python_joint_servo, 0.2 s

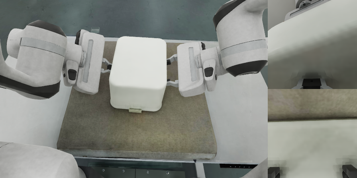R joints 57 -9 -50 -156 78 123 80, 364 -65 90, 2 89 -45, -100 2 0, 77. L joints -1 -13 4 -162 -81 122 -145, 361 137 90, 20 -83 -52, -92 1 -38, 0. Camera -16 25 549, 54 4 -84, 9 -100 1
right.servo_j([0.989, -0.160, -0.878, -2.720, 1.365, 2.140, 1.389])
right.gripper.move(0.077)
left.servo_j([-0.016, -0.232, 0.061, -2.831, -1.416, 2.135, -2.539])
left.gripper.move(0.000)

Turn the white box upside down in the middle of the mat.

right.servo_j([1.005, -0.142, -0.874, -2.718, 1.390, 2.124, 1.376])
right.gripper.move(0.078)
left.servo_j([-0.027, -0.223, 0.053, -2.826, -1.430, 2.129, -2.537])
